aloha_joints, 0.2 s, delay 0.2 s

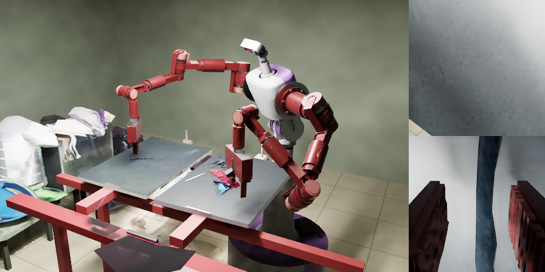R joints 27 88 -16 -34 105 85 52, 663 -192 49, 0 -1 -100, -35 -94 0, 25. L joints 13 54 -53 -115 -74 127 -60, 372 407 78, -2 -1 -100, 0 -100 1, 92. Camera 973 1679 810, -32 -88 -34, -94 34 0
[0.227, 0.941, -0.933, -2.016, -1.291, 2.225, -1.051, 1.00, 0.478, 1.538, -0.273, -0.589, 1.832, 1.491, 0.900, 0.27]

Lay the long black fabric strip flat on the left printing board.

[0.232, 0.937, -0.934, -2.020, -1.291, 2.224, -1.050, 1.00, 0.458, 1.519, -0.290, -0.657, 1.826, 1.449, 0.956, 0.26]
